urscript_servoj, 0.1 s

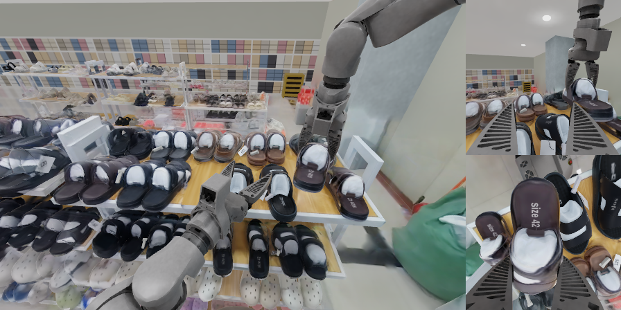R joints 74 -31 -154 -97 18 22 55, 430 -250 180, 21 -12 -97, 49 87 0, 89. L joints 99 34 26 -147 -13 15 14, 327 -26 183, 87 -49 1, -49 -87 -1, 105. Base. Camera -100 26 515, 84 0 -55, 0 -100 0
servoj([1.2959, -0.5419, -2.6922, -1.6844, 0.3071, 0.3798, 0.9663]) # right
rq_move(66) # right
servoj([1.7306, 0.5894, 0.4495, -2.5692, -0.2270, 0.2546, 0.2444]) # left
rq_move(33) # left
set_base([0.000, 0.000, 0.0000])

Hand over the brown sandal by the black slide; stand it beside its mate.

rq_move(151) # right
servoj([1.7876, 0.6200, 0.4067, -2.5962, -0.2374, 0.2388, 0.2459]) # left
rq_move(30) # left
set_base([0.000, 0.000, -0.0002])
